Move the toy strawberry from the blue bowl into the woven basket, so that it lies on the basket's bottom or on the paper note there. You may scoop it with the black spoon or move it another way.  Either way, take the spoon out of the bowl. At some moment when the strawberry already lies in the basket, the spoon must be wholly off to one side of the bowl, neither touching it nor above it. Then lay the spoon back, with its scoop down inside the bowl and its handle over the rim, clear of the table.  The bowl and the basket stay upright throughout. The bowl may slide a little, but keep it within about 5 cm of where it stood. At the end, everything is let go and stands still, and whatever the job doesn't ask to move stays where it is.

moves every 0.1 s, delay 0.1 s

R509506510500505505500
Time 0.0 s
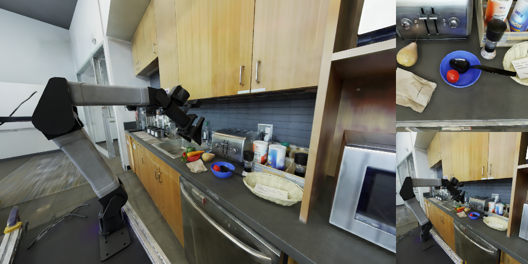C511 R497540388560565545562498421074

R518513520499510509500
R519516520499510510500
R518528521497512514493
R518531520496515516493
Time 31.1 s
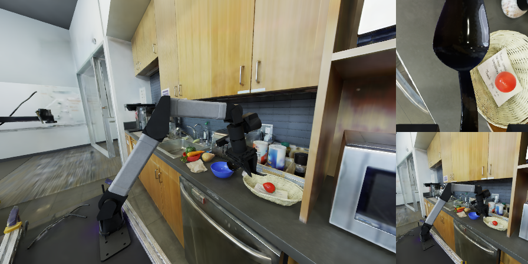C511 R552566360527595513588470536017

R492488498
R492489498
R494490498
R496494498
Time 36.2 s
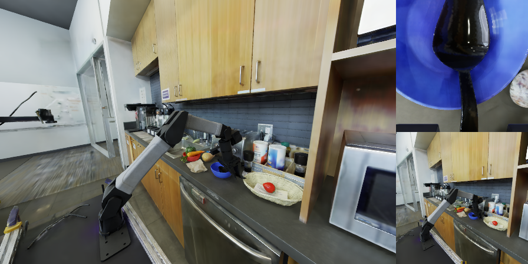C511 R549590395524596514588472538017

R506498509500501496490
R505498506501501497490
R504498502
R503497499
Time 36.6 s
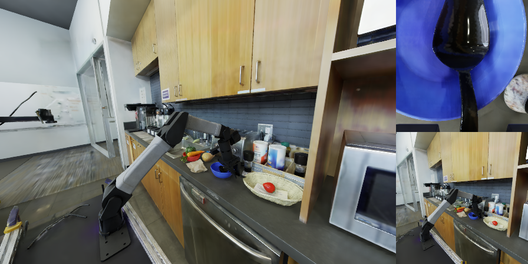C511 R550590397527595515587470538017

R502498499
R501498499
R501498499
R500499498
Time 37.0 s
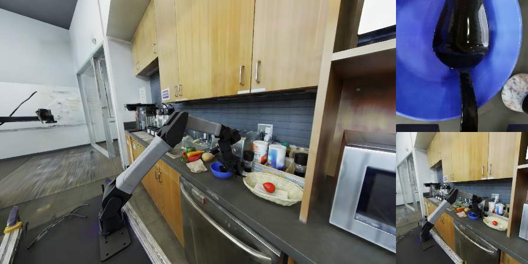C511 R550589397527595515587469537017

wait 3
R500499500500500500526
R499499500500500500526
R499499500500500500524
hold
hold
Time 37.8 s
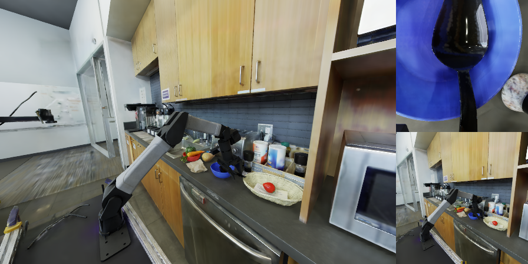C511 R550589397527595515587469537043

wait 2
R496482498
R492465495
R484446491
R478428486
R475431483
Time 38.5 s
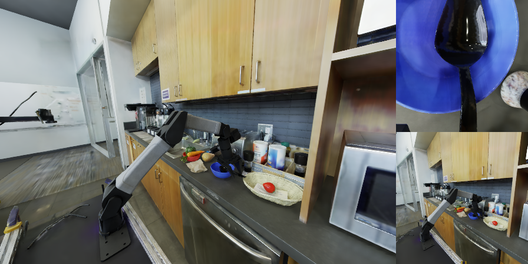C511 R548584396526596514588471538043

R476443484
R477464485
R476484484498500503500
R477497485497500505500
